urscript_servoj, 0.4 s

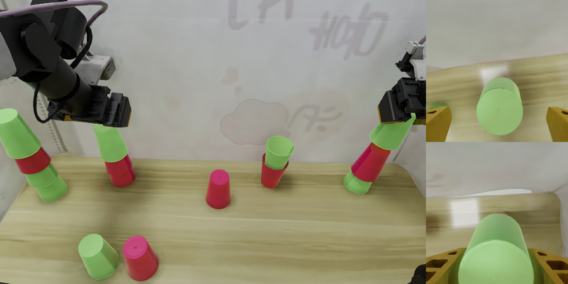R joints -5 75 75 -67 1 1, 292 -339 220, 41 -4 -91, -10 -99 0, 47. L joints -11 80 73 -54 0 0, 335 248 200, 48 -8 -88, -19 -98 -1, 76. Camera -84 56 544, 70 -6 -71, -6 -100 2
servoj([-0.0904, 1.3086, 1.3169, -1.1640, 0.0148, 0.0135]) # right
rq_move(128) # right
servoj([-0.1918, 1.3958, 1.2730, -0.9469, -0.0023, 0.0053]) # left
rq_move(50) # left

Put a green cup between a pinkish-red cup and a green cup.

servoj([-0.0041, 1.2844, 1.3383, -1.2097, 0.0080, 0.0125]) # right
rq_move(157) # right
servoj([-0.1909, 1.3905, 1.1493, -0.8273, -0.0004, 0.0062]) # left
rq_move(47) # left
